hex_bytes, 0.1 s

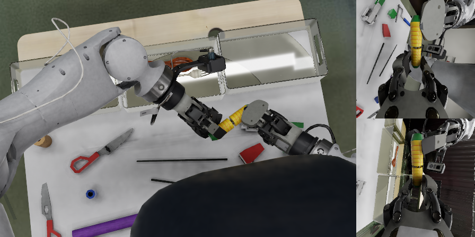R 143 866 149, -78 25 57, -15 -97 21, 23. L 78 864 114, 74 48 -48, 31 -87 -39, 23. Camera 1117, 0 99 16, 100 0 0

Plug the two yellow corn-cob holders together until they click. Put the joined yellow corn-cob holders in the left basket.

81C7FF805800800800FFF800800800800800800FFF
